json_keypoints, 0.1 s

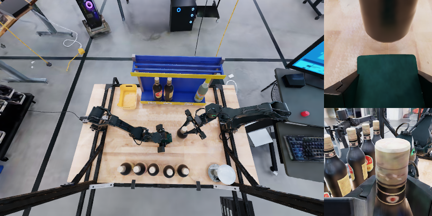R -76 -106 233, -46 87 -19, 88 47 -2, 28. L -81 -35 35, 10 -79 -60, -99 -11 -2, 51. Camera -252 7 929, 41 1 -91, 2 -100 0
{"right": {"points": [-21.0, -210.0, 255.6, -97.5, -117.3, 233.0, -55.1, -94.8, 232.2]}, "left": {"points": [-92.2, 60.9, 106.4, -115.8, -38.3, 33.9, -45.5, -30.7, 35.1]}}

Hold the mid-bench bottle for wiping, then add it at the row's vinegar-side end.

{"right": {"points": [-52.9, -221.1, 260.0, -142.3, -142.9, 240.3, -127.9, -129.0, 240.1]}, "left": {"points": [-108.8, 47.6, 95.1, -124.2, -48.2, 22.9, -94.6, -48.7, 23.4]}}
